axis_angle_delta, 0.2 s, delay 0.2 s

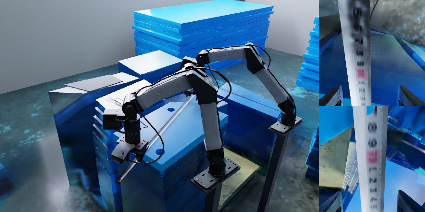R 440 -39 705, 16 8 -98, 91 38 18, 55. L 212 522 715, 2 1 -100, 92 39 2, 55. Camera -460 954 1401, 67 -56 -49, -64 -77 0

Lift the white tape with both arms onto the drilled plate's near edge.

right position: -0.3 -0.2 -0.2; gripper: 4.2
left position: -0.6 -0.9 -0.9; rotation: -0.76 0.65 0.00 2.2; gripper: 4.2
